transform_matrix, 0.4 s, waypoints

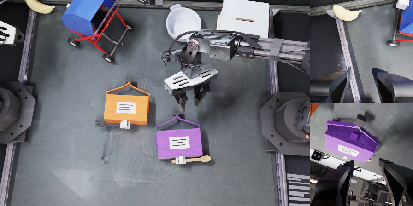R 21 -124 121, -52 -1 -85, 44 -86 -26, 41. L 205 404 152, 43 -17 -89, -23 -97 7, 33. Camera -196 -25 939, 26 0 -97, 4 -100 1
right matrix: 0.735 0.437 -0.519 0.021 0.508 -0.861 -0.007 -0.124 -0.450 -0.258 -0.855 0.121; gripper: 0.041
left matrix: 0.873 -0.234 0.427 0.205 -0.179 -0.970 -0.166 0.404 0.453 0.069 -0.889 0.152; gripper: 0.033

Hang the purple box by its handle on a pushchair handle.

right matrix: 0.684 0.108 -0.721 0.053 0.080 -0.994 -0.073 -0.090 -0.725 -0.008 -0.689 0.073; gripper: 0.042
left matrix: 0.854 -0.247 0.457 0.206 -0.221 -0.969 -0.110 0.412 0.471 -0.007 -0.882 0.162; gripper: 0.034
